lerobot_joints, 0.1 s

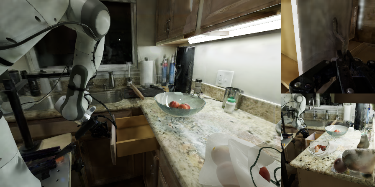R joints 18 45 32 -138 -113 119 77, 326 282 -125, 63 -19 -75, -72 23 -66, 10. Camera 208 -344 350, 47 82 -31, 87 -50 -1
{"j1.pos": 18.4, "j2.pos": 45.2, "j3.pos": 32.1, "j4.pos": -138.3, "j5.pos": -112.9, "j6.pos": 119.2, "j7.pos": 76.8, "grip.pos": 12}

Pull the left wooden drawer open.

{"j1.pos": 19.2, "j2.pos": 45.5, "j3.pos": 32.7, "j4.pos": -138.6, "j5.pos": -112.0, "j6.pos": 118.3, "j7.pos": 77.6, "grip.pos": 3}
